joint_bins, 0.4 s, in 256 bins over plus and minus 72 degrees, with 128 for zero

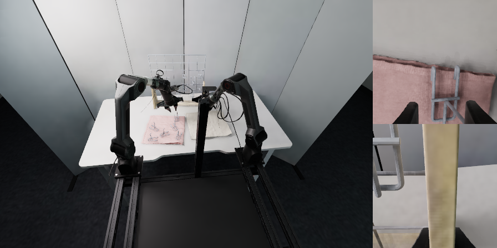R joints 34 124 -57 56 -47 -27, 474 -147 88, 91 -11 -41, -11 -99 1, 11. L joints -31 112 -74 -3 38 -33, 365 73 89, 23 -20 -95, 3 -98 21, 30. Camera -487 81 780, 71 -8 -70, -11 -99 0

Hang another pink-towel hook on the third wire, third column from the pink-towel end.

128 128 128 128 128 128 0 116 141 106 143 158 110 76
